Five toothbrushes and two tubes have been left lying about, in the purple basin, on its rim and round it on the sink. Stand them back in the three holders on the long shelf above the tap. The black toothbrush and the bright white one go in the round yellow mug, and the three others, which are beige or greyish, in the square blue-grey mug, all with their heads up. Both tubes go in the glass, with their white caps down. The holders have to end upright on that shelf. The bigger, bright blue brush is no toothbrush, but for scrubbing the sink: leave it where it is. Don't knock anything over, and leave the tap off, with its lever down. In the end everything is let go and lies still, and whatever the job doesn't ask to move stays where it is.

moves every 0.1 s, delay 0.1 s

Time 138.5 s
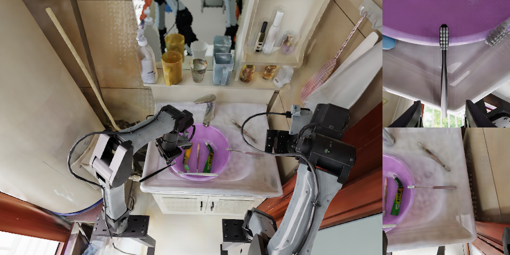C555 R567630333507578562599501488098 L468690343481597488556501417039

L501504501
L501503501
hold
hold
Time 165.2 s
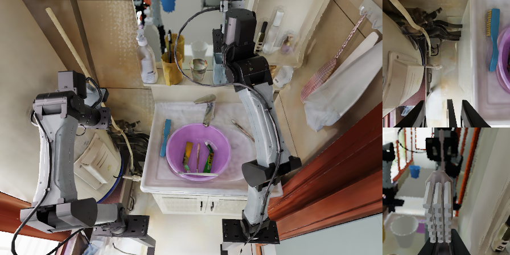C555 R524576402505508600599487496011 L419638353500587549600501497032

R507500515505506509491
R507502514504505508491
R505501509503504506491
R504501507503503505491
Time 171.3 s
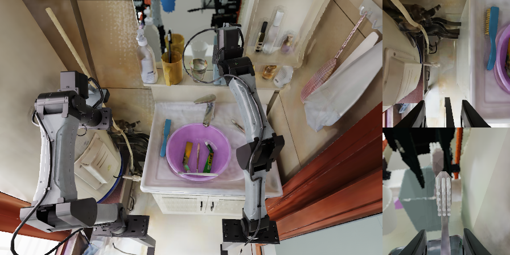C555 R530611424515534593599502483032 L420639352501589546600500499032

R496484470 L512517499488484497500
R494477458 L513519499488481497500
R492470450502500500500 L514520499488480498500
R493472454 L511516500490482499500
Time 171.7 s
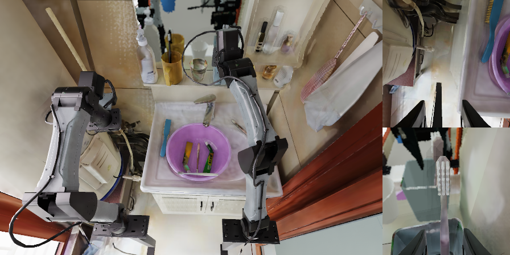C555 R529610418515537592599501484032 L426645352499594534599497511032

R501481454499500500500 L510517499490483499500
R507493453495500500500 L511519499490483499500
R510498451494500500500 L514520499490483499500
R513497452495499501500 L515523498489483500500
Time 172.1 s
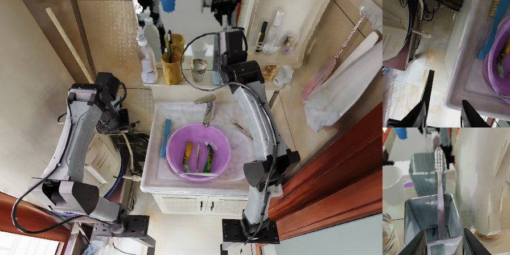C555 R530606404514540590599500484032 L431651352497597523596497526032

R515498452495498502500 L515526497488482500500
R517502453494497502500 L515526496488482500500
R512502467496498502500 L509519497491486501500
R515505470495498502500 L510518497492487501500
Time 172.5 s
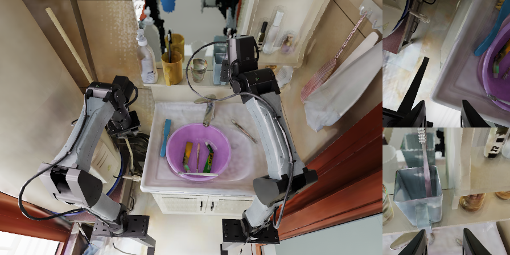C555 R533606392512546588599500486032 L436657352496599513592499539032

R517510467493498501500 L513520496491486500500
R521513461492498501500 L517525496489485500500
R514505469496497501500 L512520496491488500500
R514505468496497501500 L514519496491488500500
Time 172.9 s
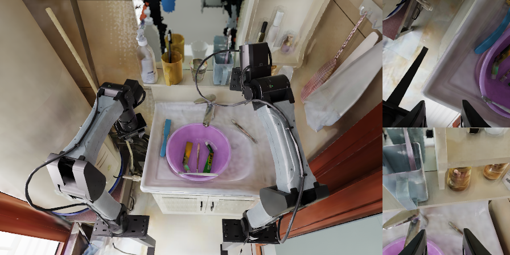C555 R541608382511553584599501486032 L440663352494600504586503551032

R516511466494496500500 L517519496490487499500
R519517461492496500500 L521523495488485499500
R512510471495496500500 L516519496490488499500
R511510470495496499500 L516517494491488499500
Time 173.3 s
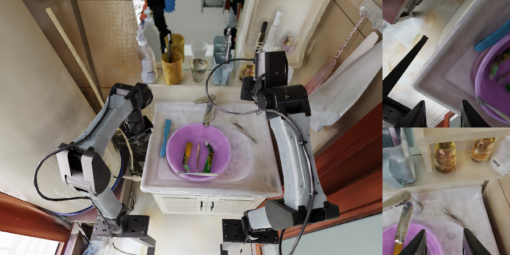C555 R548611372510559580599503485032 L445669352494600495580508560032

R513514468494496499500 L518518493490487499500
R518519462492496499500 L522522493488486500500
R511512471495496499500 L517518494490488500500
R509512470495495499500 L517517494490488500500
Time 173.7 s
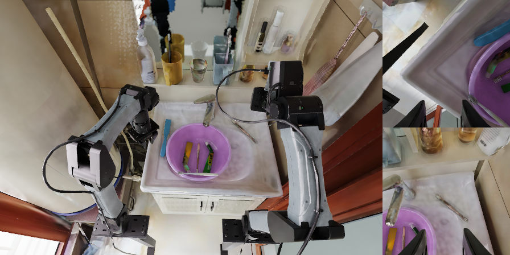C555 R554614363510564576599503484032 L450674351496599486573513567032

R510517468493495499500 L519516494490487500500
R514522462491495499500 L523520493488485500500
R507514473495495499500 L517515494491488500500
R505515472496494499500 L519513495491487499500
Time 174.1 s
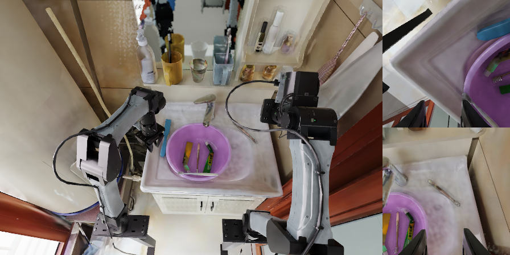C555 R560619353510569572599502484032 L455679350497597476565520574032

R507519468494495500500 L523515495489485500500
R508521467493495500500 L525517495488486500500
R506519468494495499500 L530519495487483500500
R506521467493494499500 L533516496487480499500
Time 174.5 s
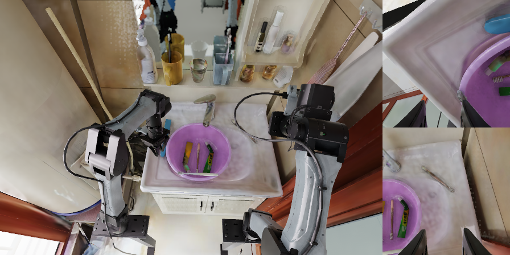C555 R564623344510573567598503483032 L460685348499594466555529578032

R505522468493494499500 L538517495485478500500
R502519472494494499500 L540519495484477500500
R497514483497493499500 L540518494483476501500
R495509491498493499500 L540516494483476501500
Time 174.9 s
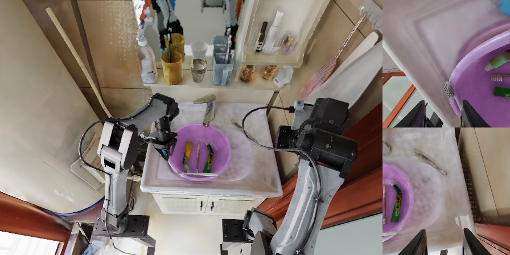C555 R568628334510578562598502482032 L470692347506588452539542582032

R494507496499494500500 L530509497488482500500
R495507497499496500500 L529507497488484500500
R496507497499496500500 L528506498489485500500
R496507496499497500500 L525507498490487500500
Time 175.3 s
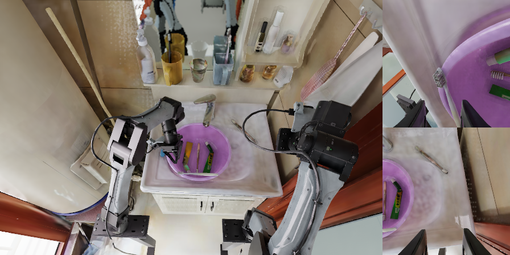C555 R568629334508578562599502485032 L478697346513581443524553581032

R497504497 L523506496490488500500
R498502498 L521504497491489500500
R499501499 L520504498492490500500
L517504499493492500500
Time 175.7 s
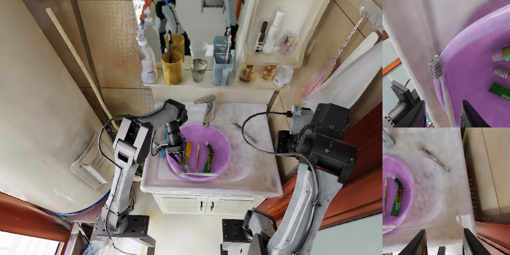C555 R567630333507578562599502487032 L483699344519576438515560579032

L516503499494494500500
L515503498494495500500
L515503497494495500500
L514504496494495500500
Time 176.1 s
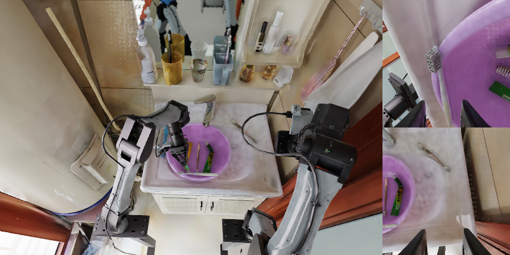C555 R567630333507578562599502488032 L486700344521574436511563576032

L512503497495495500500
L510502499496496500500
L508502500497497500500
L507502501497498500500
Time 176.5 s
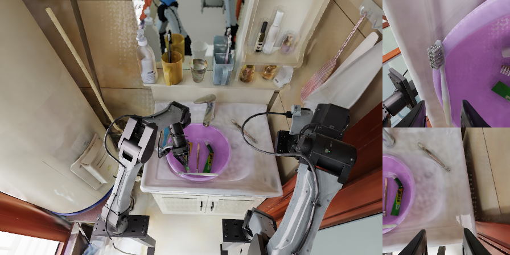C555 R567630333507578562599502487032 L487701343522572434509566575032

L507501501
L506501500
L504500499
L503500499
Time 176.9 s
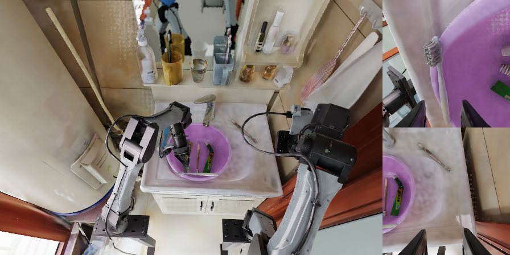C555 R567630333507578562599502487032 L488701343523571433508567574032

hold
hold
hold
hold
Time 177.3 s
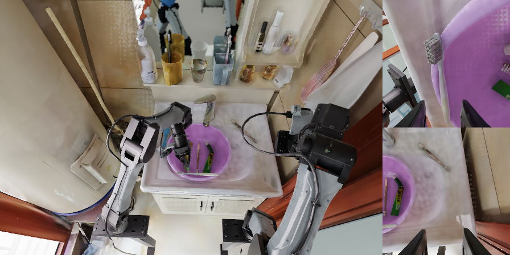C555 R567630333507578562599502487032 L489701343524570433508568573032

hold
L502503495
L505506491499499499500
L508511485
L507512481497499499500
L506509482
L504503488
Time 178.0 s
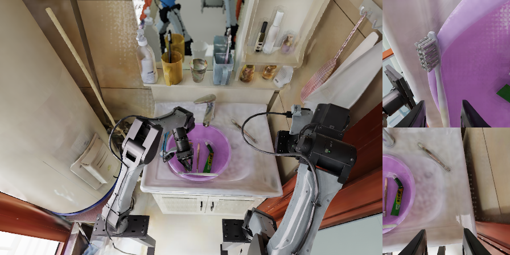C555 R567630333507578562599502487032 L492706339524569432508569572032

L503502490
L502503491
L502503491
L502502491
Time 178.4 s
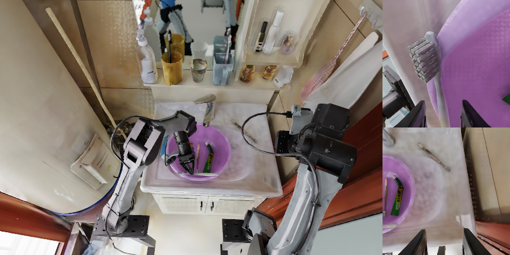C555 R567630333507578562599502487032 L493708337524568431508569572032

L501500493
L501500493
L501500493
L500499494
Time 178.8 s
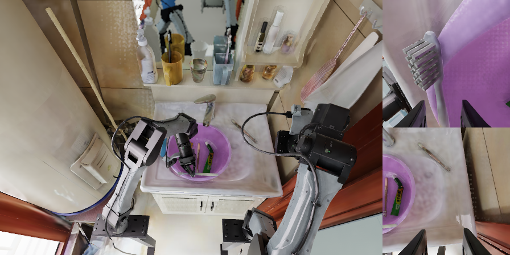C555 R567630333507578562599502487032 L495710335524568431507570571032

L499497495
L499496497
L499496497
L499495497
